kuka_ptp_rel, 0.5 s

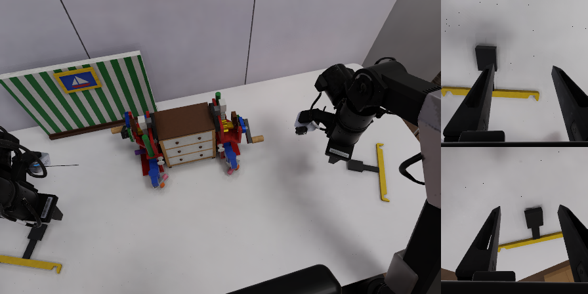R joints 4 112 -90 64 -8 -48, 328 -328 77, 7 -13 -99, 78 -61 14, 53. L joints -1 109 -89 60 0 21, 338 329 79, 11 0 -99, -34 -94 -4, 54. Camera 58 25 663, 51 -13 -85, -26 -97 0

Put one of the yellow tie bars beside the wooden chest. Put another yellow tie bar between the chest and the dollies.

R: PTP_REL {A1 -4.44, A2 5.54, A3 -3.35, A4 5.25, A5 -4.26, A6 -8.97}
R: GRIP(53.6)
L: PTP_REL {A1 4.87, A2 7.39, A3 -7.58, A4 8.63, A5 1.80, A6 6.93}
L: GRIP(54.2)
